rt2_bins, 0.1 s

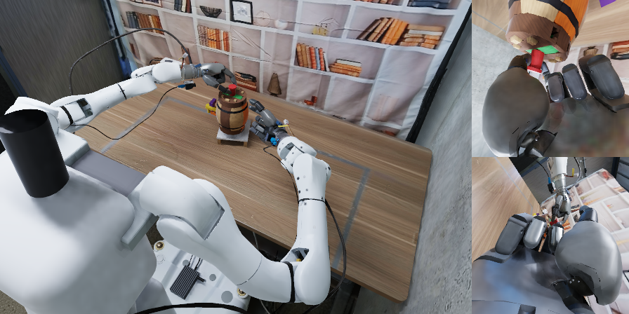R 523 -106 329, 10 95 30, -48 -22 85, 48, tips -66 -135 233, -63 -195 232, -28 -136 138, -7 -141 132, 7 -152 120. L 669 46 254, -1 -69 -72, 100 1 -3, 20, tips -62 152 219, -63 184 220, -32 148 125, -15 158 120, 5 162 111. Camera -231 -439 965, 60 31 -73, 46 -89 0

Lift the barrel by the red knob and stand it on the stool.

0 128 128 128 128 128 128 120 128 128 128 128 128 128 128 128 128 128 128 128 128 128 128 129 128 124 128 128 128 255 128 128 128 128 128 128 128 128 128 128 128 128 128 128 128
